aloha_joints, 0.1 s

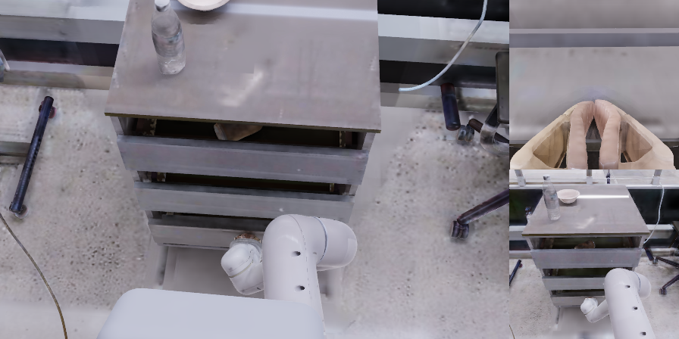R joints 11 79 36 90 -128 50 -52, 652 14 -609, 64 2 -77, -2 100 1, 0. Camera -53 -69 1121, 48 4 -88, 9 -100 0
[0.188, 1.384, 0.636, 1.563, -2.240, 0.876, -0.916, 0.00]

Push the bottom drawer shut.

[0.188, 1.381, 0.635, 1.562, -2.242, 0.879, -0.916, 0.00]
